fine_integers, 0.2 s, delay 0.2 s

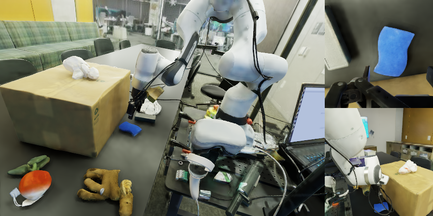R 451 11 106, 14 0 -99, 4 100 1, 85. Camera 179 664 566, 17 -86 -49, -95 -28 15
45066,1051,10585,606,29971,50,8454

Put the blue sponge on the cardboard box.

45062,1295,10707,566,29966,27,8438
